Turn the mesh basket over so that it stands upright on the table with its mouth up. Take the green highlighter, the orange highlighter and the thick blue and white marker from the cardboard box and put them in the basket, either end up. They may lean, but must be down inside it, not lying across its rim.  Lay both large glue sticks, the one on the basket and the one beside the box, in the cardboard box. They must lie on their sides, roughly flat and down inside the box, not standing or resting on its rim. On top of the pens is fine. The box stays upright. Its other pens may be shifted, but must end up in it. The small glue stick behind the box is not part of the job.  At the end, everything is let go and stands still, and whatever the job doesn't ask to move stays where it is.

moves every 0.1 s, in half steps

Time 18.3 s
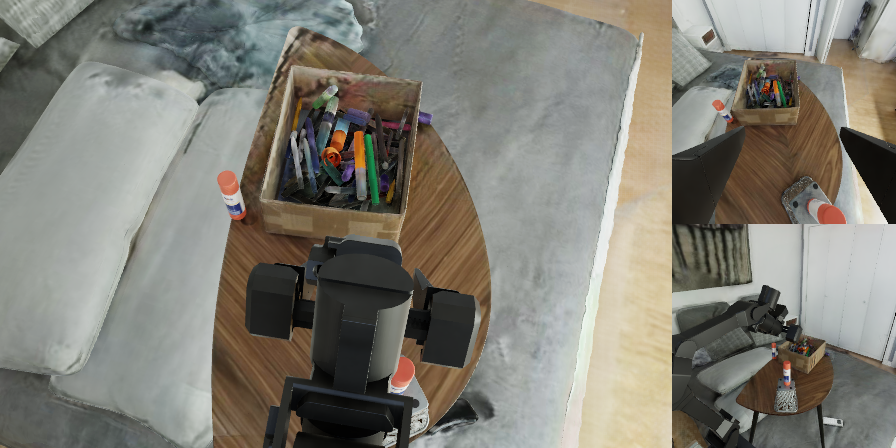C565 R505626298513561578599500483087

R502506487
R507512475502504499500
R513522446506508499500
R516532427509512499500
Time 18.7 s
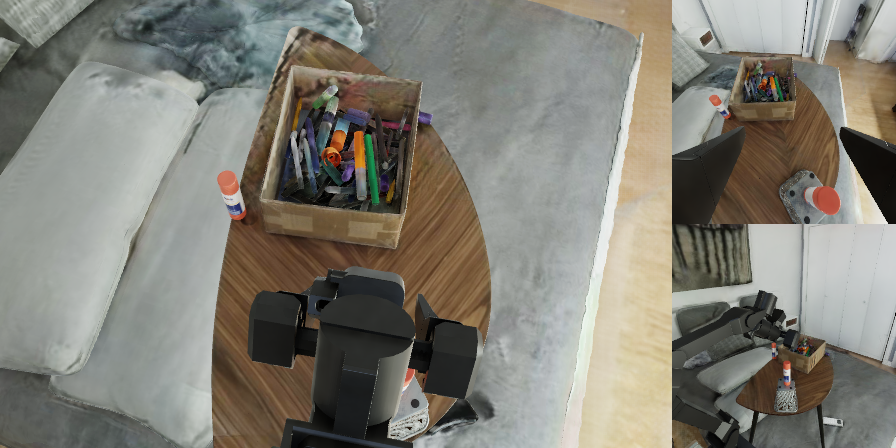C565 R506629290516559579598500480087

R522544409508516498500
R522552402508518498500
R516560412508514498486
R509564428508512498486
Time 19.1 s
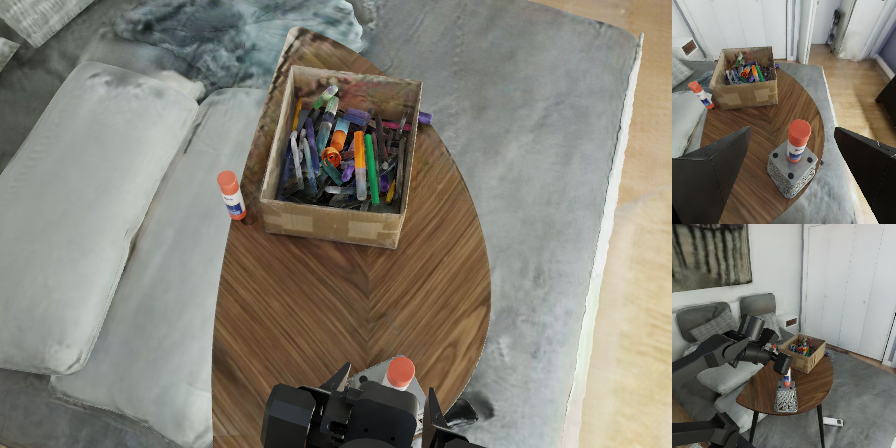C565 R510640272525554580595500470072

R503564452508508498483
R498558469508504498491
R499542482504502500490
R498528488
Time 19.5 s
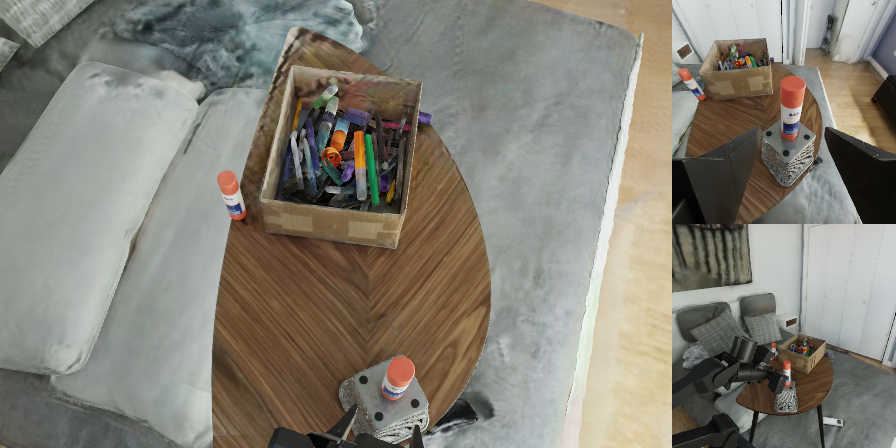C565 R510650266528550582594500467055

R499512494
R501504497
R501500502
R500500500
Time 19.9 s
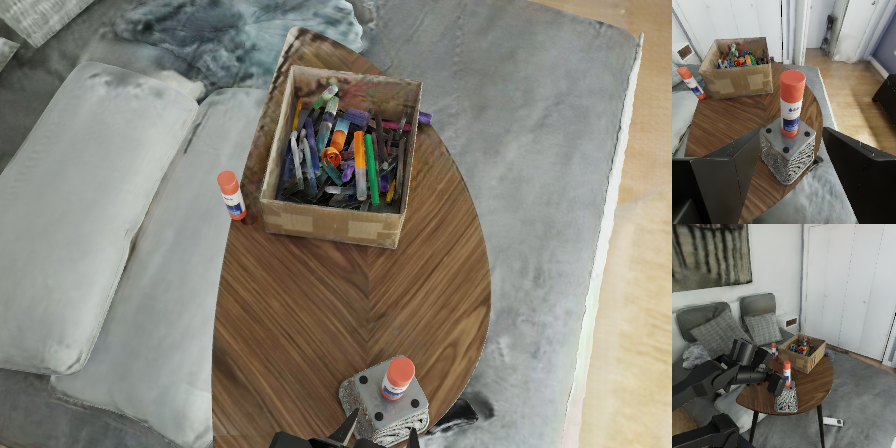C565 R509651266528550582594501467055

hold
hold
hold
hold
R503504510
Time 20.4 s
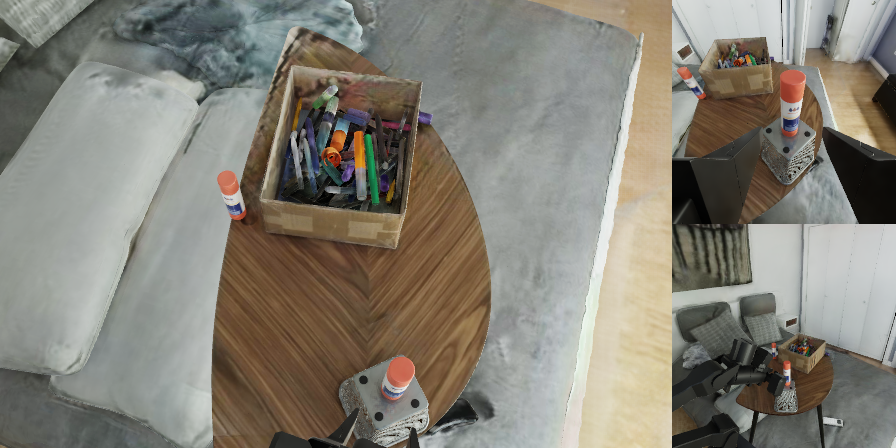C565 R510651266528550582594501467055

R506510519
R513518539
R518528552
R518530552
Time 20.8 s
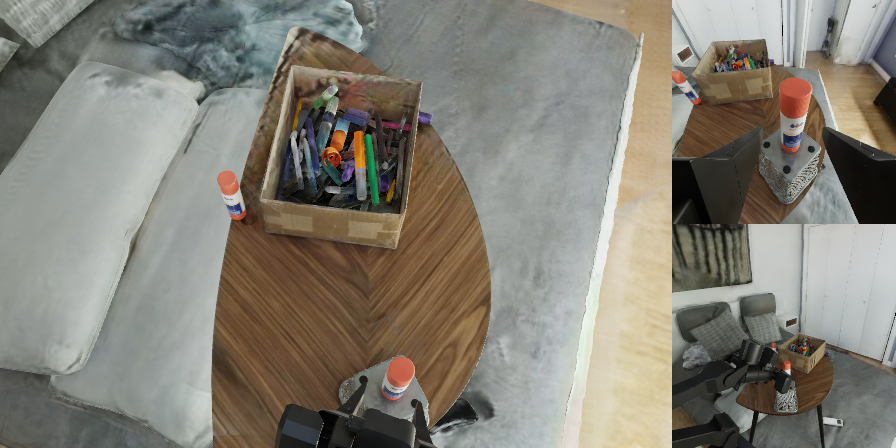C565 R512654274528550582594501467055

R515528547
R511518531
R505510518
R501506506499500498461
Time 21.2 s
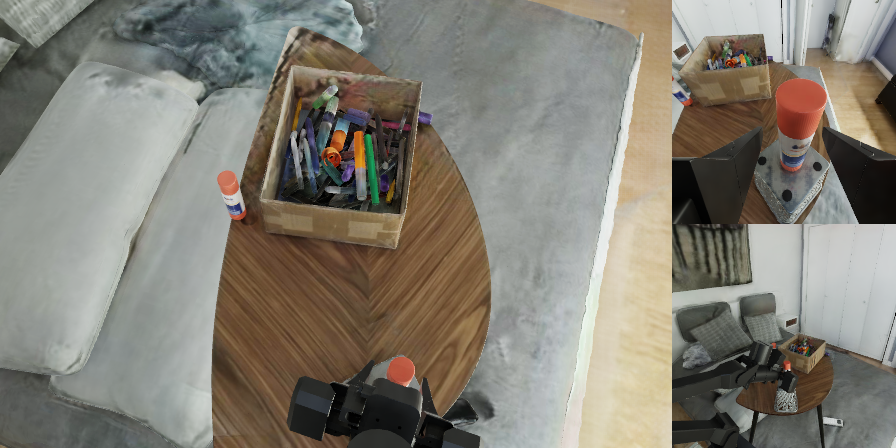C565 R514658280528550582594501467048

R501502502499500498461
R500500500500500500476
R500500500500500500493
R500502500500500500494
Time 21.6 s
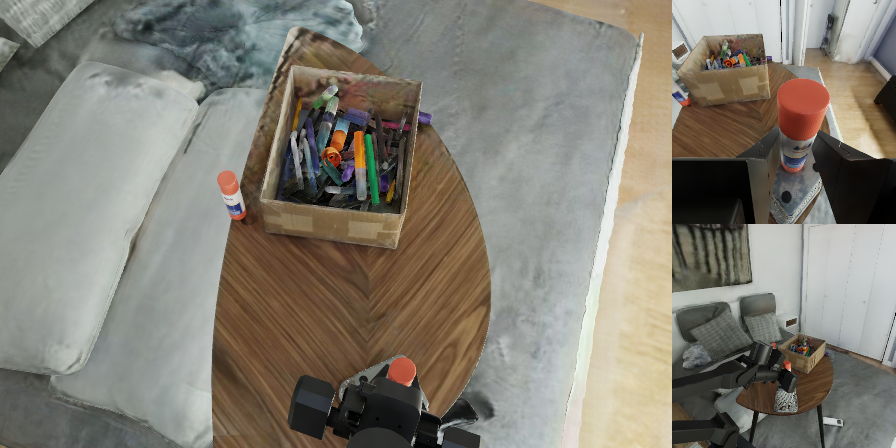C565 R515658280529550582594500467023

R500500500500500500494
R498502501500500500504
R496494500
R494486501
R471478510500490500500
R448476518501484502500
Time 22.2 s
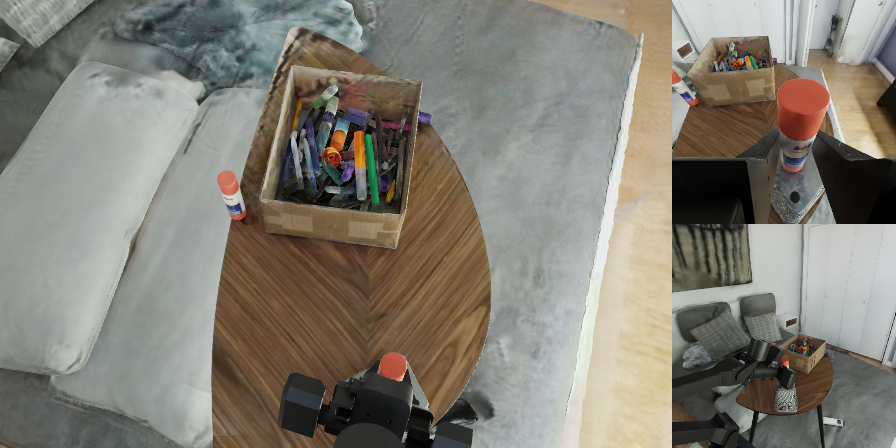C565 R510655281525550583596500471023

R413484529500474500500
R388490539500468500500
R382510540500468500500
R387524540501472502500
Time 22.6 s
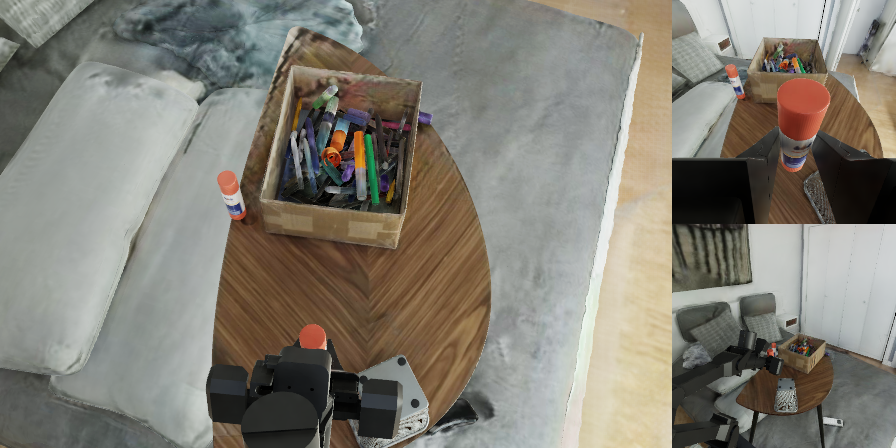C565 R489656288507550586600500492023

R408560532501480502500
R427584526500486500500
R455606514500492500500
R474612508
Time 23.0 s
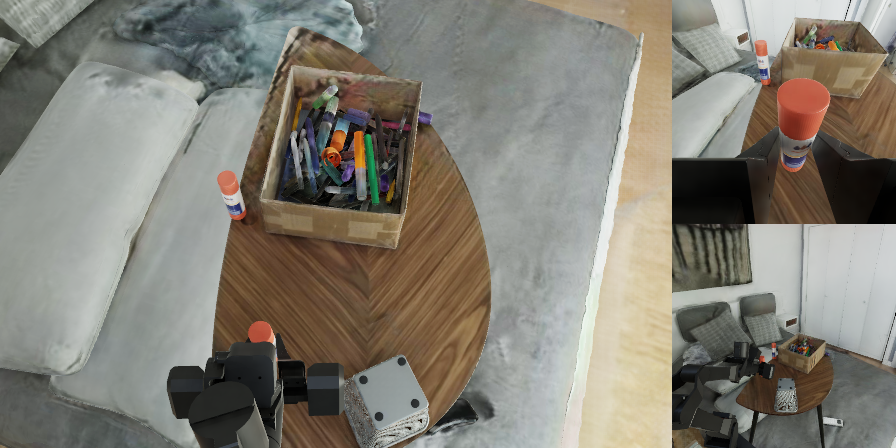C565 R476673293499551586600500501023

R492596502
R498572501
R500540500
R500520500
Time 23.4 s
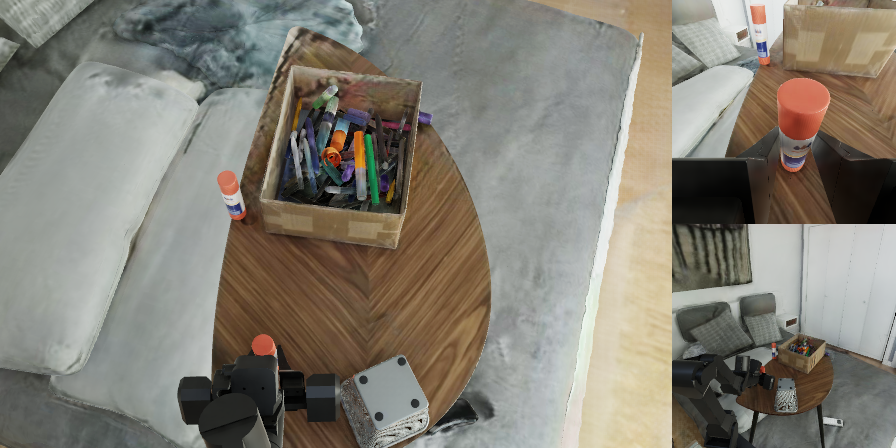C565 R475685293499550587600501501023

R501506502500498500528
R502504499499498498528
R501504497497500499518
hold
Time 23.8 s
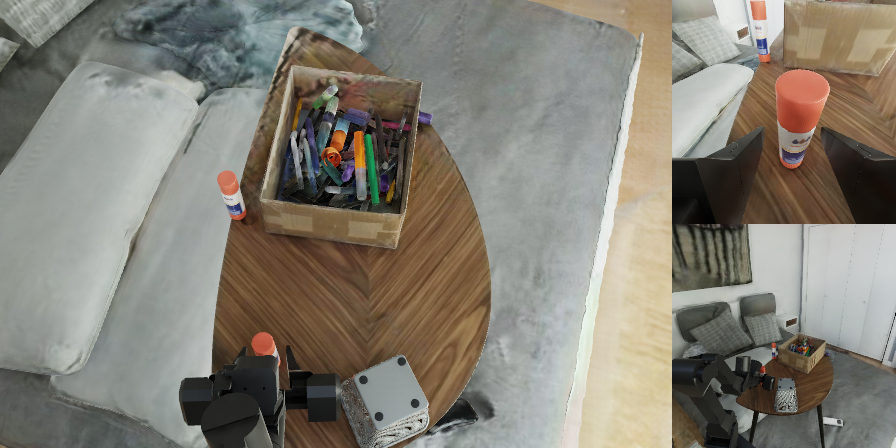C565 R475687293498551586600500502051

hold
hold
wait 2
R499490491498498497500
R502480483494496494500
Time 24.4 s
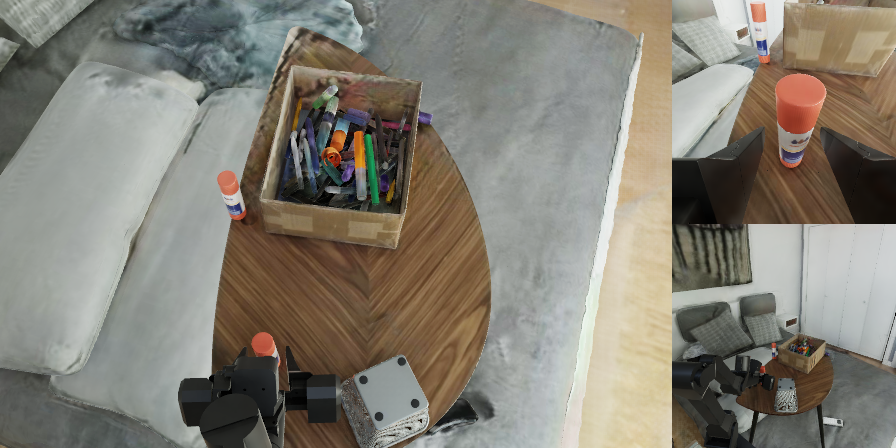C565 R475685292498551586600499502050

R504454475481488483500
R508432470468482472500
R520412470449474463512
R532404475438470457512
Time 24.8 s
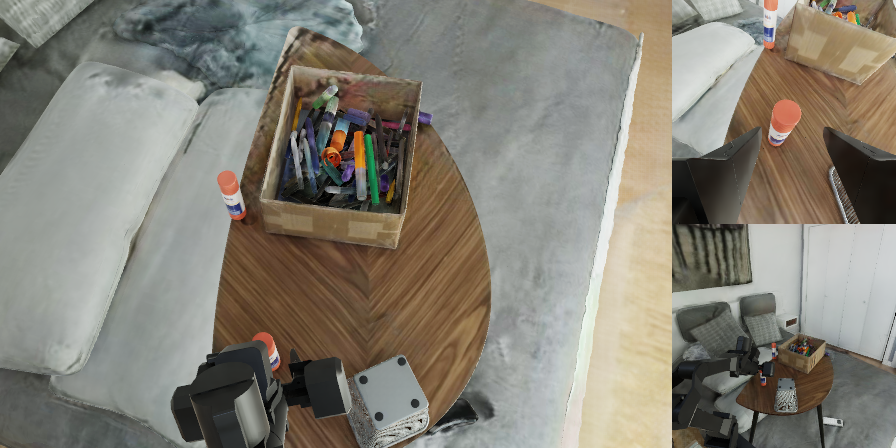C565 R479671287501572569597482518060

R556412477434476466514
R576434475431482473506
R601454472434494485513
R611466469438500496507
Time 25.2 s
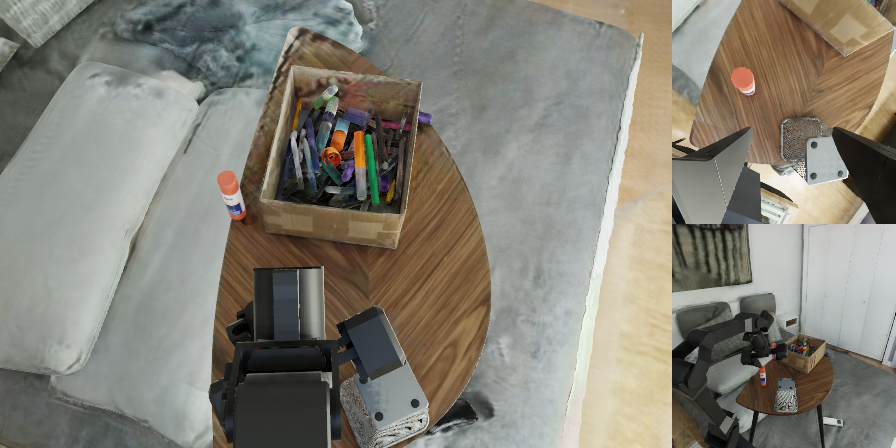C565 R495658282508595530591481537077

R607476469446506506510
R592478472451506512505
R563486482468504512506
R544490489481502511500
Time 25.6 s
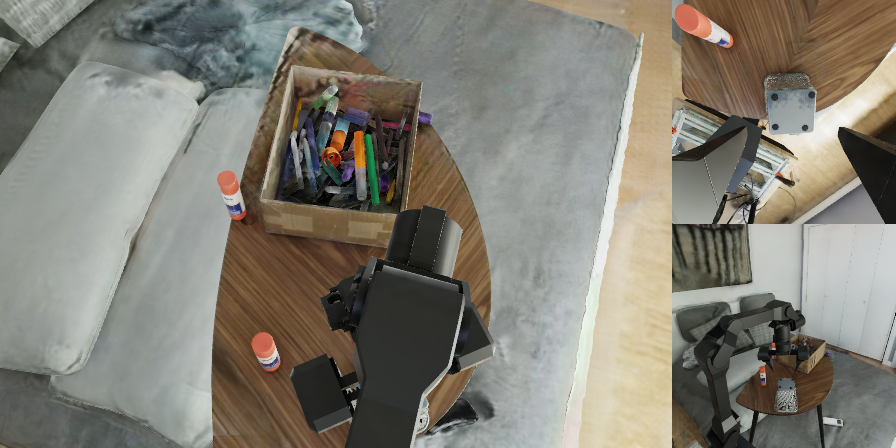C565 R512655277502600501593498536084

R519496496491500505500
R504498500
hold
hold
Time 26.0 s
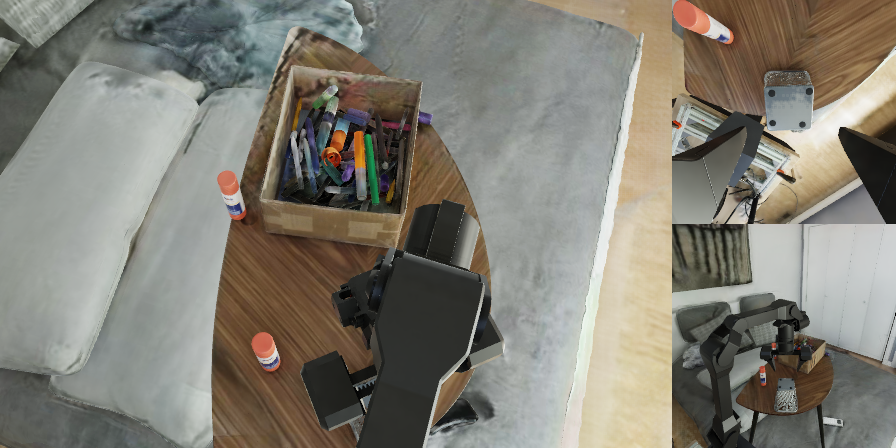C565 R513654277500600498593500537085

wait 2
R500510500497500499500
R502520499
R501544497489500497500
R501560497483500494500
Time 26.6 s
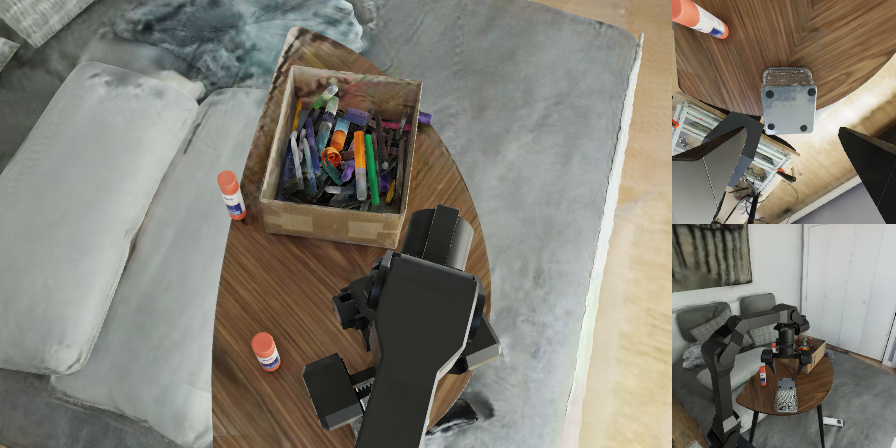C565 R514660277502600494593501537085

R501572497482500492500
R499576498483500491500
R499566498487498494500
R499552498491498496500
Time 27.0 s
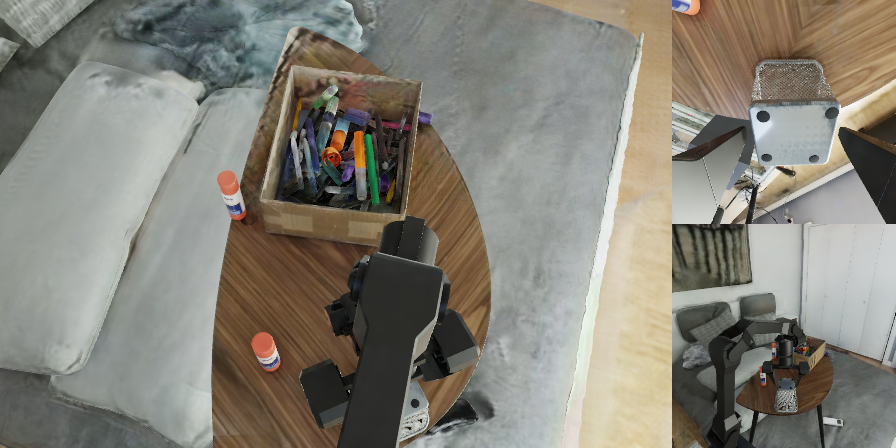C565 R513674276507598483593500537085

R502530499
R500518500
R499508498500500500482
R500502500500500500482
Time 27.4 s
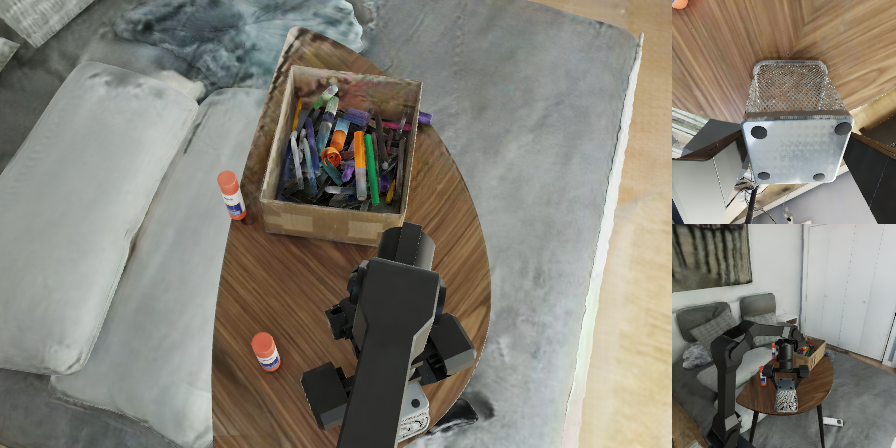C565 R514677276507598482593500537074

R500500500500500500492
R500500500500500500495
R499500498500500500495
R499500498500500500494
R500500500500500500504
R501496502503502501500
R500490504507502500500
R500482516523508503500
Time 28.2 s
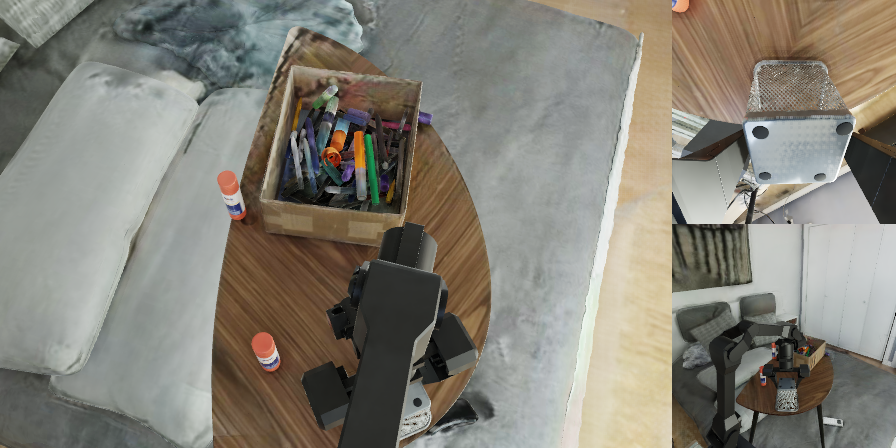C565 R514676277507599486593498536073

R502476527539514503500
R504474544559522503500
R505476553573526502500
R505486557580526503500
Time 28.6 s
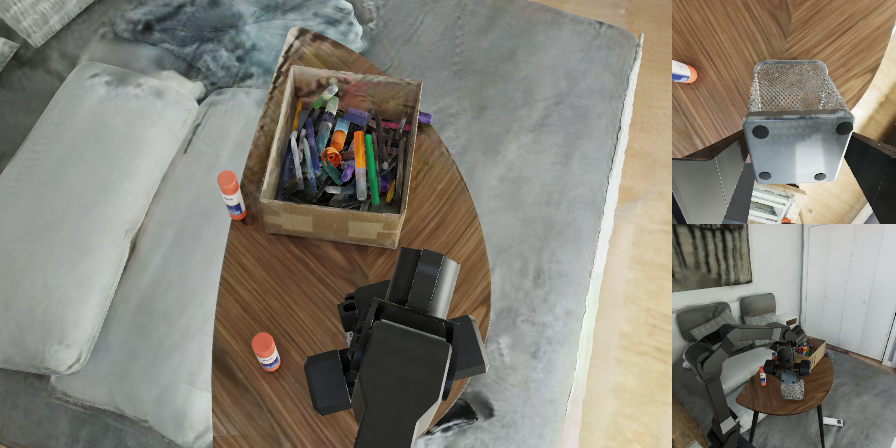C565 R515671285507596527597488519073

R507496556581526504500
R506508554581526504500
R507514552581526504500
R504526544581526504500
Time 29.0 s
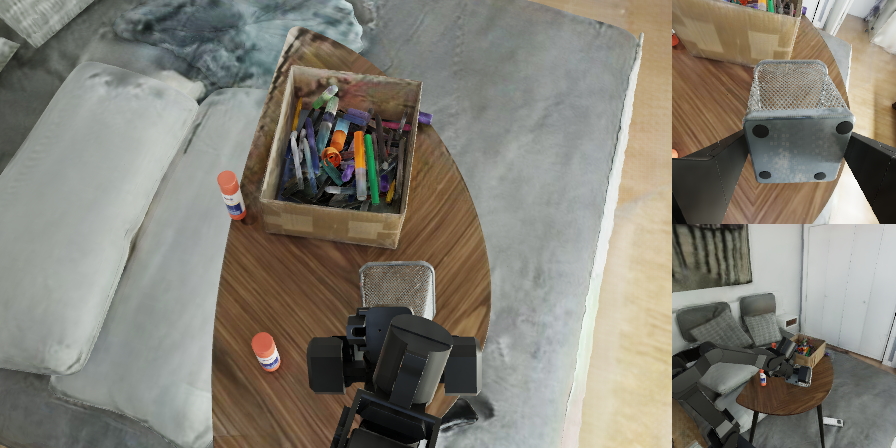C565 R516674296515568572599487492073

R504534535581526504500
R503542521569524504500
R502546508560520505500
R501540502537512504500
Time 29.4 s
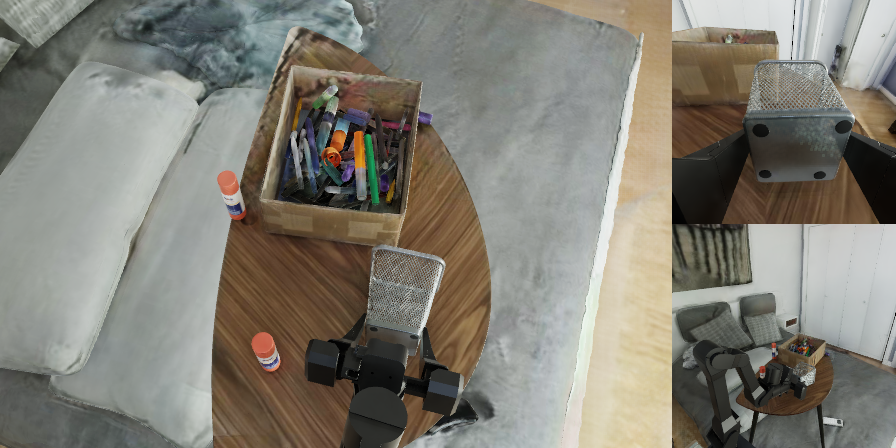C565 R517682300526529592596497474073

R501532497521508504500
R500526500505504504500
R499514498
R500506500498500501514
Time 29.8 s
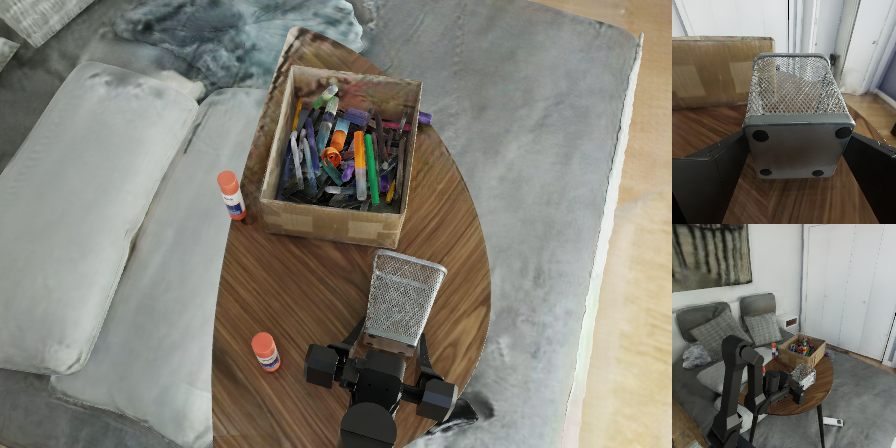C565 R517687300528525593596500471074

R500500500500500500514
R500500500500500500510
hold
hold
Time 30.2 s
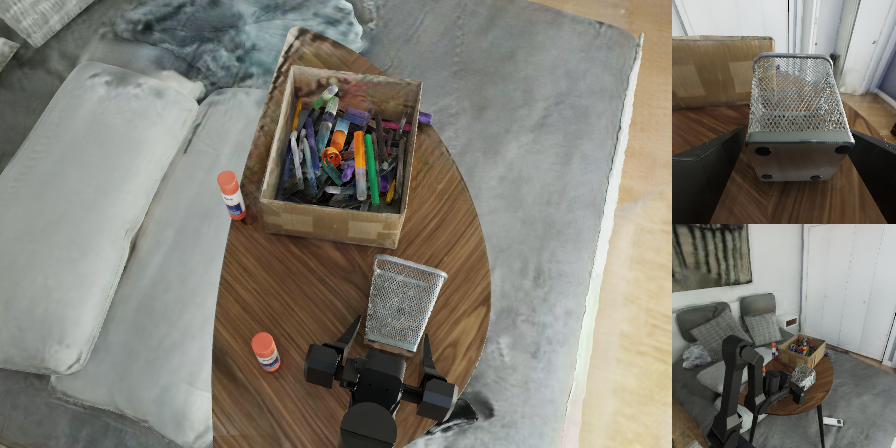C565 R517687300528525593596500471086

hold
R500500500489500502500
R500502500480500505500
R503504501459500512500
R503500501444500516500
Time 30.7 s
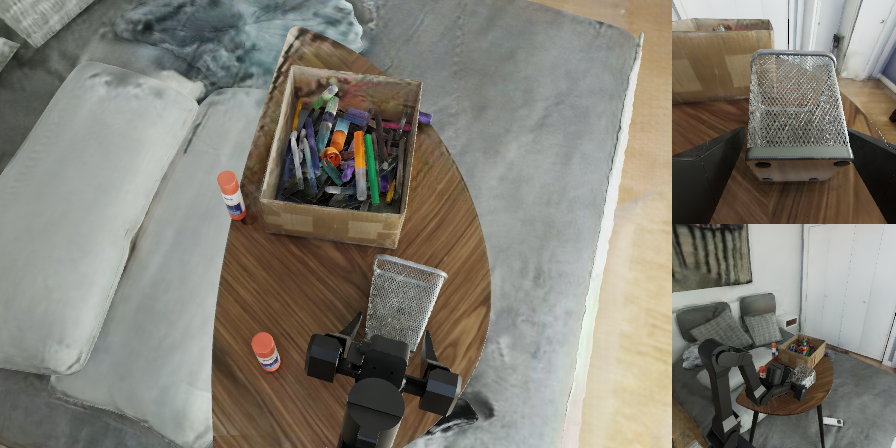C565 R517686301526544586596500471086

R502500499429500520500
R501498497423500523500
R500496496422500524500
R499500494421500522500
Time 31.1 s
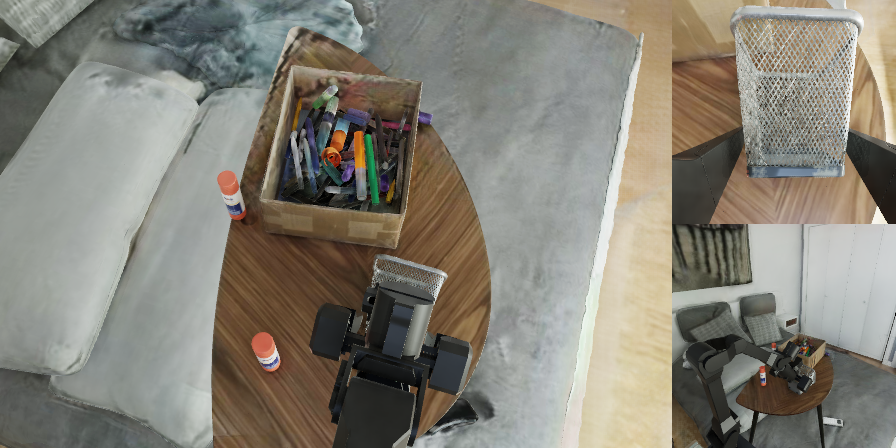C565 R517687300515585550596500471086

R499504494421500522500
R499504494422500524500
R499504494428500523500
R497502495433498520500
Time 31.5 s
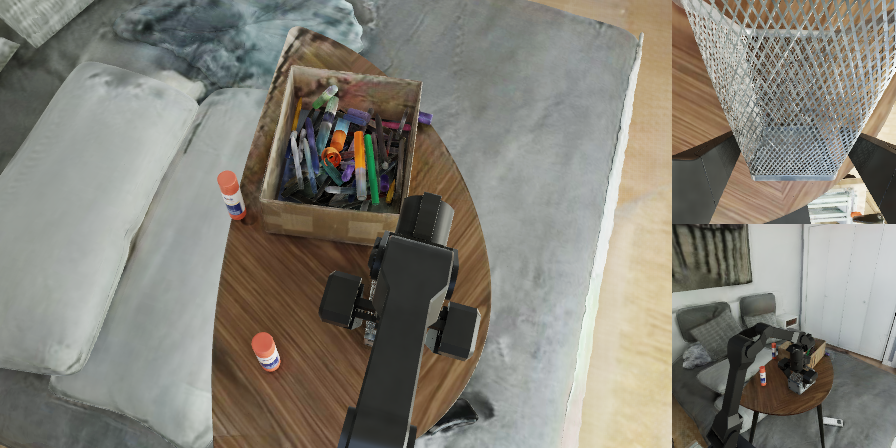C565 R517688299500600500596500471086

R500502496452498513500
R498500497468500509500
R499500498486500503481
R499498498497500502481
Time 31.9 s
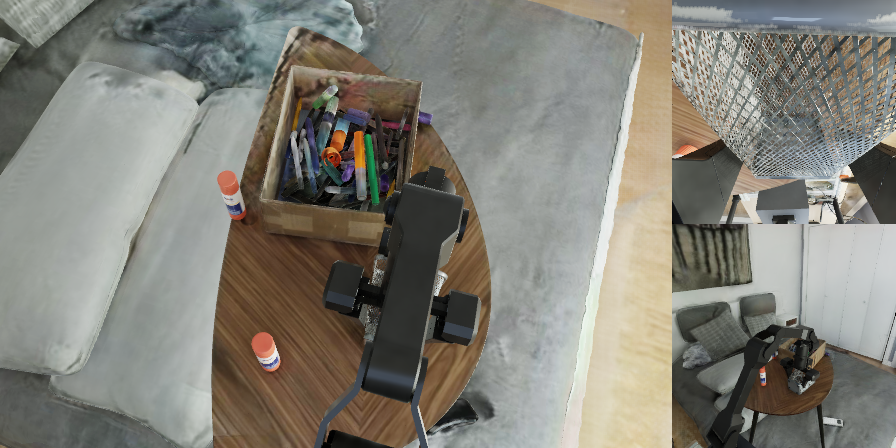C565 R517688299494598480596500472075

R501498497500500500492
R501500502500500500494
R501500502500500500494
R501498502500500500494
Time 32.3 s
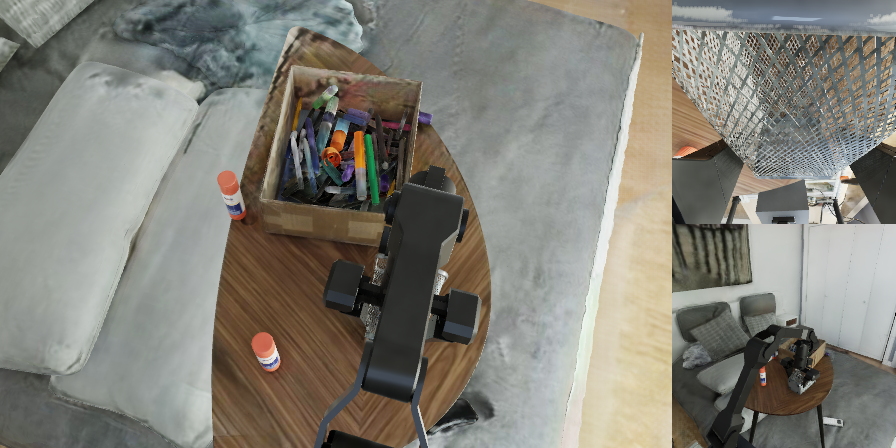C565 R517688299494598481596500472074

R500498500500500500504
hold
R500498500503500501500
R501492502506500499500
R501488502519500494500
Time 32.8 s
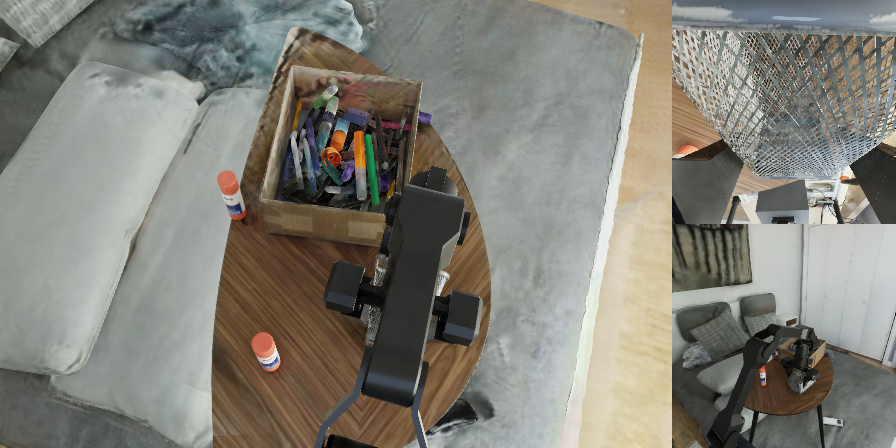C565 R517687299495599484596500472074

R501484502533500490500
R500486504554500485500
R501490506568500482500
R502496508575500478500
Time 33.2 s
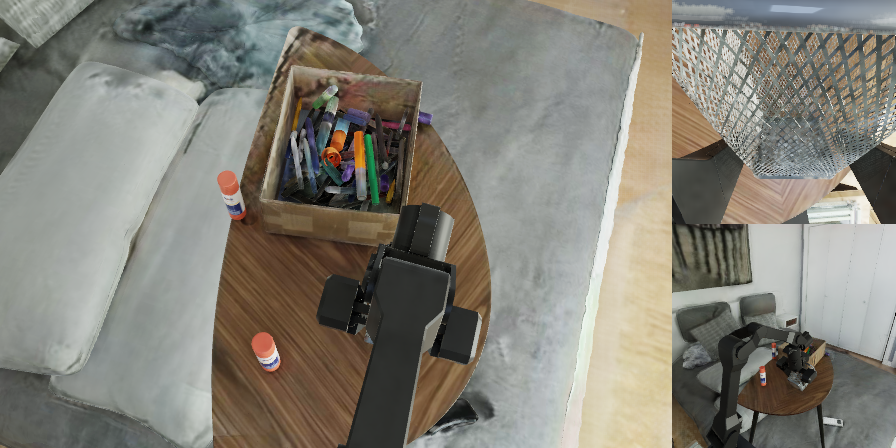C565 R517684299506597522596500472074

R501502506575500478500
R500508504575500478500
R500510504575500478500
R499516503573500479500
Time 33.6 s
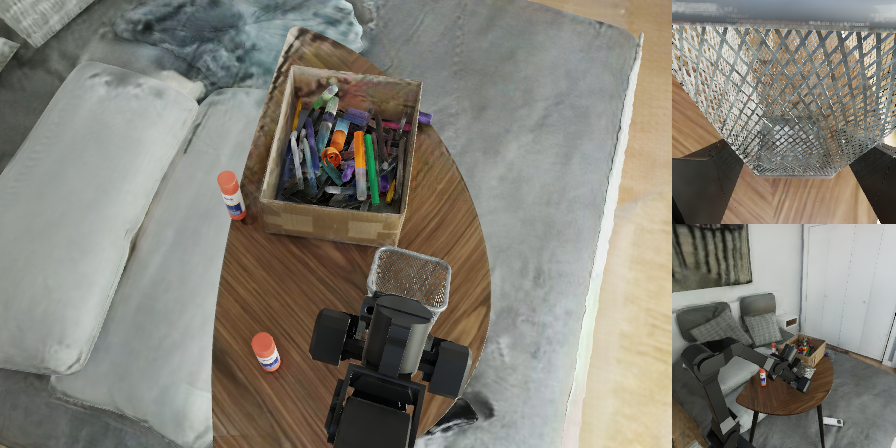C565 R517686300519576562596500472074

R501518502573500479500
R500520500562498483500
R499518498550498487500
R499514498528500493500
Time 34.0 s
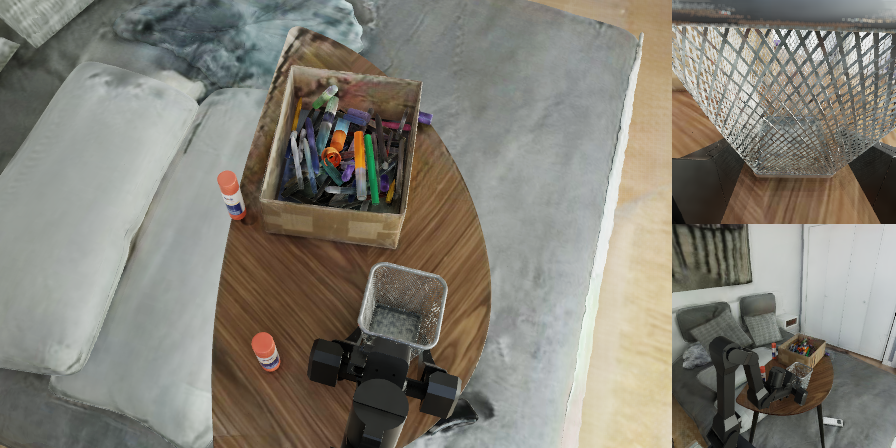C565 R518690301526537589596500472074

R499508498514500497500
R500508500503500498514
R500500500502500499513
R500500500500500500509
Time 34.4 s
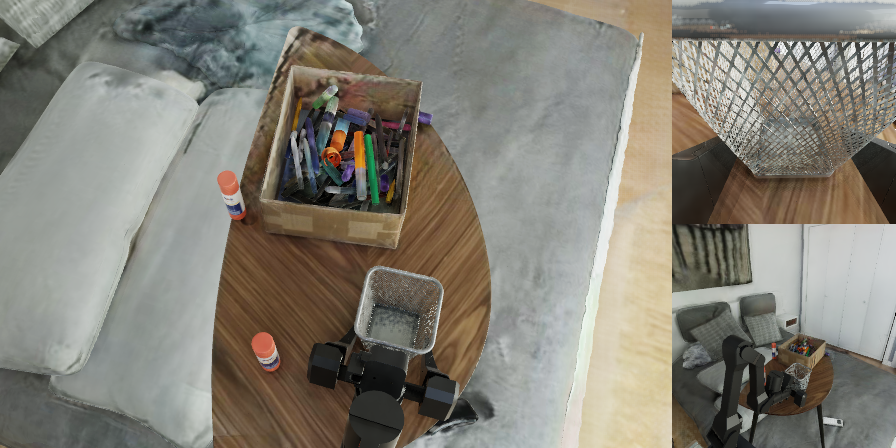C565 R517692301526534590596500472087

hold
hold
hold
R495494487496500500500
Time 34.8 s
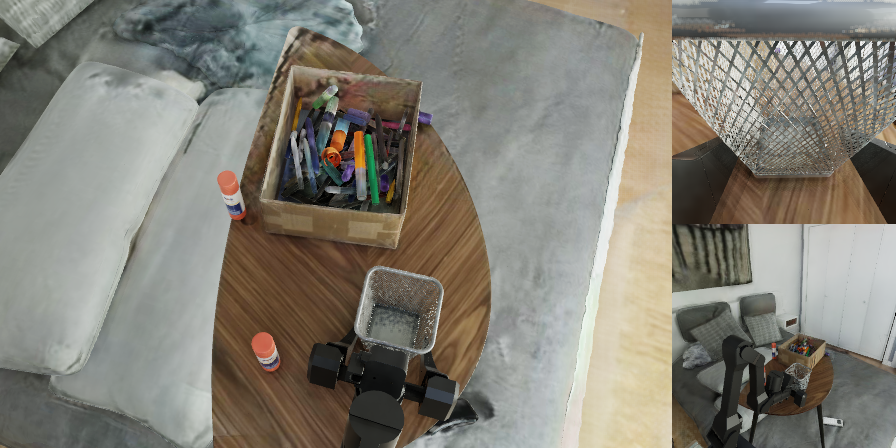C565 R517691300526534590596500472086

R492488470491500501500
R483474443481498504500
R481456426473498506500
R480434433466496508493
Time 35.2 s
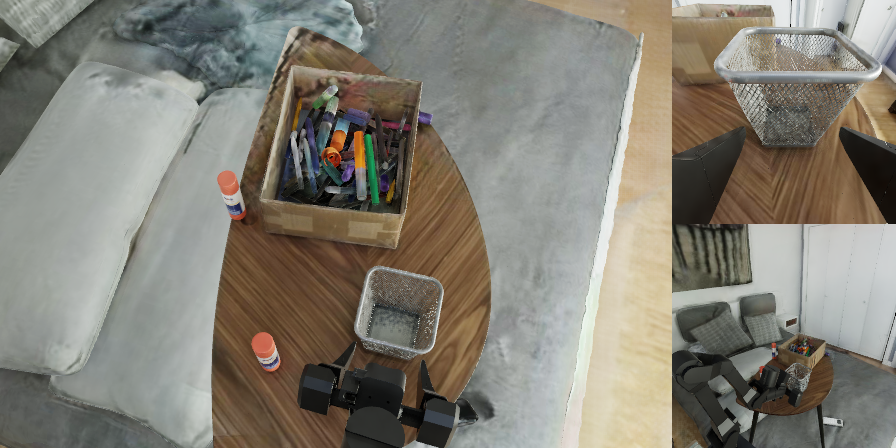C565 R514684289524547585596499473083

R485418449461496508493
R494400485466496508482
R501402509467496507485
R502418543473492506482
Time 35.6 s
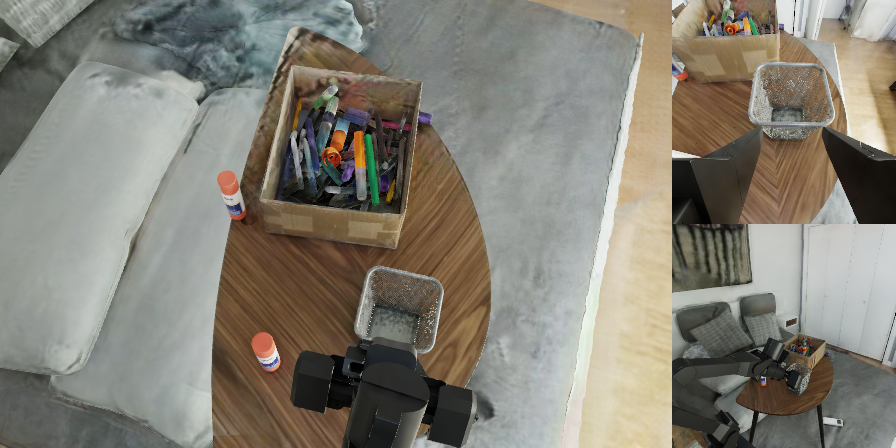C565 R513665288519567572597499476056

R500436564476490507500
R496464597478488506493
R491478618480486505500
R491494630480484505500
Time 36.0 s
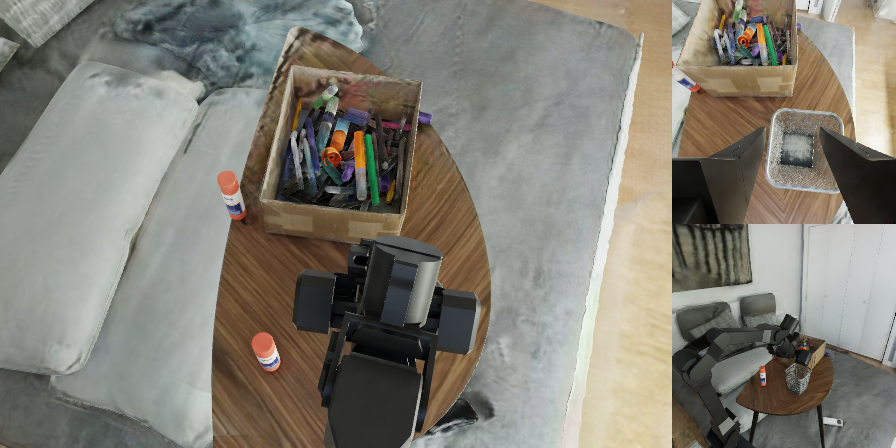C565 R512658308510578562599499485049

R491494632481486504500
R489500633483488503500
R486504632483488503500
R485518619484488504492
